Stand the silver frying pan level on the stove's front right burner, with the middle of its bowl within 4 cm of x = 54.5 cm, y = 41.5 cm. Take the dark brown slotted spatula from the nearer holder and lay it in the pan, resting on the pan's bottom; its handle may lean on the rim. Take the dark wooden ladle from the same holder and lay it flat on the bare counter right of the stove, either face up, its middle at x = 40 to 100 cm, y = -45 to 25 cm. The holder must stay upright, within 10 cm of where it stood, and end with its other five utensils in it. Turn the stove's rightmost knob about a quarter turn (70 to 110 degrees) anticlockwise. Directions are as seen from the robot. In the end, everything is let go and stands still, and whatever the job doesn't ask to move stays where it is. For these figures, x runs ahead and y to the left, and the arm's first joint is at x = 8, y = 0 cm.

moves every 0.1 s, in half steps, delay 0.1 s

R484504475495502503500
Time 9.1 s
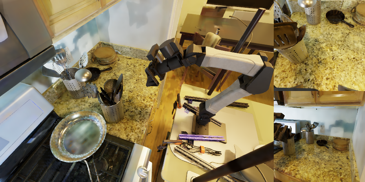C548 R518623375428560535542497591074

R468506450493506504500
R456510427490508506500
R464514450491510504500
R464520459489516503500
R458524457489520503500
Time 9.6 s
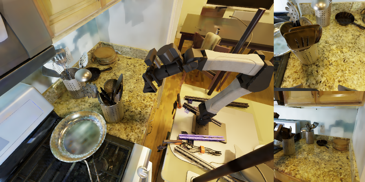C548 R512622363425559531539502592074

R452526443489520503500
R459524453489514501500
R459520460489518503500
R456516457488520505500
R447516444488520505500
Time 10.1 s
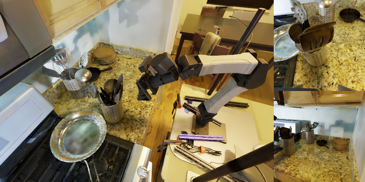C548 R506625352426559531544508589074

R458518451491514504500
R459520455491516504500
R457520453491518504500
R446520439490518506500
R458520451491514504500
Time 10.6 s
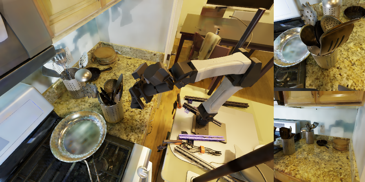C548 R498626340425558532548515586074

R460522451491514504500
R458520451491516504500
R446522439490518506500
R458524449491514504500
R460526449491514504500
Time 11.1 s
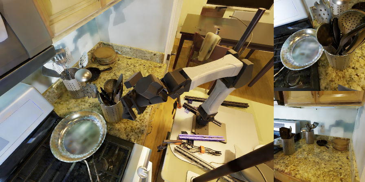C548 R490628327424557531551522583074

R458524449491516504500
R447524435490516506500
R461526447493512502500
R463532448491512502500
R458532449491516502500
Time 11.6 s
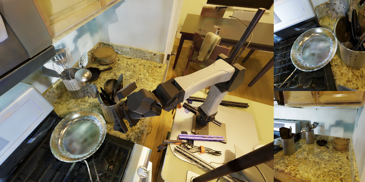C548 R482629314423556530553529579074

R449532436491516504500
R465534449494512500500
R470546450494512498500
R466550451494514498500
R455554440494514500500
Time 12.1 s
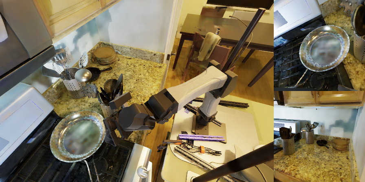C548 R474631303422555530556537574074

R469554454497510497500
R474564453497510497500
R469568454497512497500
R460568449496512499500
R471566455499508498500
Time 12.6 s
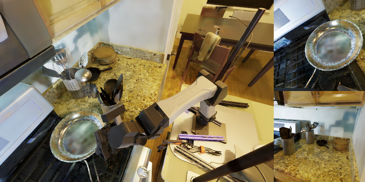C548 R467636292422555531558542570074

R479566463499508498500
R479556471501508498500
R475550472500508500500
R478550473500508500500
R485552479501506498500
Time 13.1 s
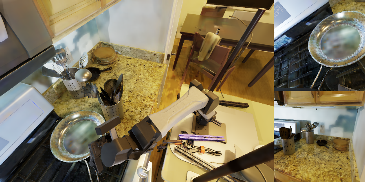C548 R462642285422555531559544568074

R490550483501506496500
R490546485501506496500
R489544487502506499500
R492548485503504497500
R494552486504504495500
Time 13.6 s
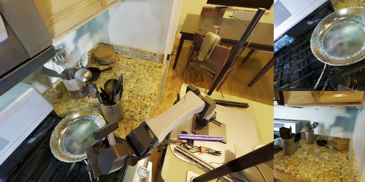C548 R460644281422554531559547566074

R493550488504504495500
R496546493504504495500
R501542498505504495500
R502540501505504495500
R502540501505504495500
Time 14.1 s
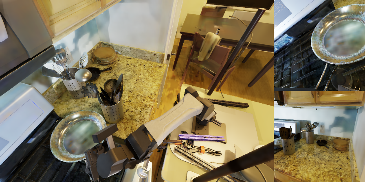C548 R459645280422554531559547566074

R501540498504504495500
R501538498504502495500
R502532499504502495500
R502514501
hold
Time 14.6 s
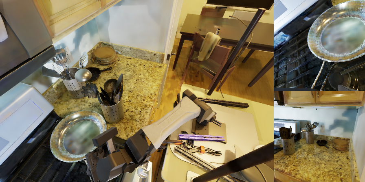C548 R459651279424555533561545566074

R501496502
R501496502
R501496502
R501496502
hold
R501496502
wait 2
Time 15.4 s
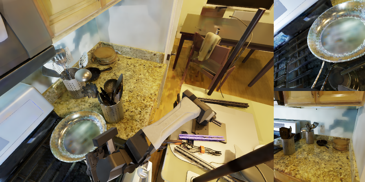C548 R459650279424555534561545565074

hold
R485512508
R469524514
R456538515
R450556517503500497500
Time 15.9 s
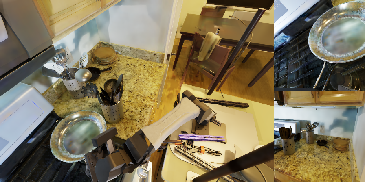C548 R457650279423555534561545565074

R451560513
R455554504
R470542496503492497500
R475534491505490497500
R493522496512486493500
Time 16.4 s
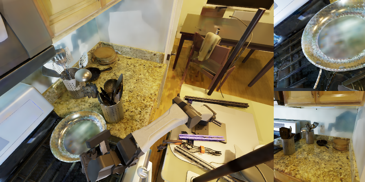C548 R450660282426555537564542565074

R507518504520486487500
R522516510526484482500
R529516514531484479500
R535522524536484477493
R537516531538484477493
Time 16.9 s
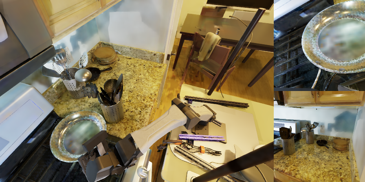C548 R452661284426556538561531573072

R537510531537486479491
R537508531534486481500
R541508532534488481495
R535506532528492483500
R533502530525492484494
